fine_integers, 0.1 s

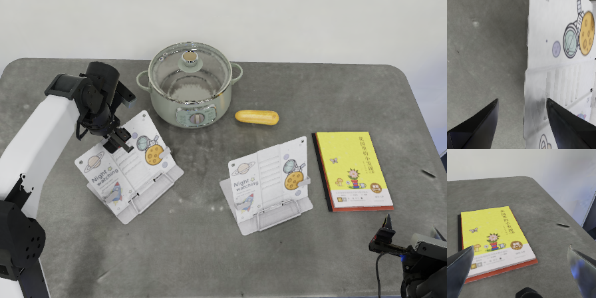R 227 -419 188, 91 -27 -31, -28 -96 1, 88. L 442 243 163, 27 8 -96, -62 -74 -24, 45. Camera -8 5 847, 53 -5 -85, 0 -100 5
22722,-41886,18839,23912,-3278,17222,8753,44238,24324,16331,-27599,10344,-3423,4509

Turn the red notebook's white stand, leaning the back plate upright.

22726,-41687,18571,24108,-3474,17263,8742,43645,23704,16415,-29055,10749,-4541,4580
